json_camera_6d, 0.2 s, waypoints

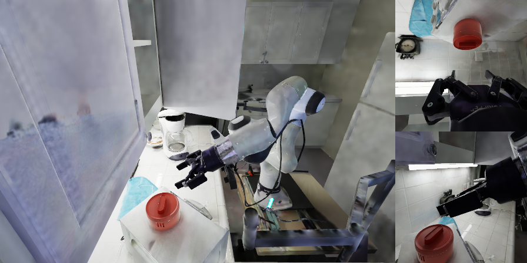R -71 154 620, -86 47 19, 5 45 -89, 88. Camera 999, 0 -89 -45
{"arm": {"position": [-0.071, 0.154, 0.620], "rotation": [0.501, 0.763, 0.409, 0.049, 0.447, -0.893], "gripper": 0.088}}

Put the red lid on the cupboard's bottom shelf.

{"arm": {"position": [-0.076, 0.176, 0.629], "rotation": [0.466, 0.784, 0.411, 0.039, 0.445, -0.894], "gripper": 0.088}}
